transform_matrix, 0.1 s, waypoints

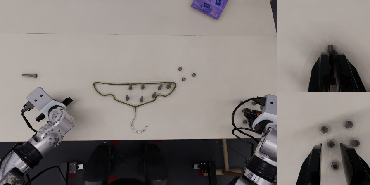R 325 -364 44, 58 -3 -82, -7 -100 -1, 25. L 257 314 11, 40 57 -71, 83 -56 1, 7. Camera 151 24 719, 26 -1 -97, 15 -99 5
right matrix: 0.815 -0.072 0.575 0.325 -0.064 -0.997 -0.034 -0.364 0.576 -0.009 -0.817 0.044; gripper: 0.025
left matrix: 0.394 0.826 0.404 0.257 0.595 -0.564 0.573 0.314 0.701 0.015 -0.713 0.011; gripper: 0.007

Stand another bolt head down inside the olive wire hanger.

right matrix: 0.814 -0.064 0.577 0.326 -0.059 -0.998 -0.028 -0.363 0.578 -0.012 -0.816 0.044
left matrix: 0.405 0.835 0.373 0.250 0.603 -0.551 0.577 0.315 0.687 -0.009 -0.726 0.027; gripper: 0.000
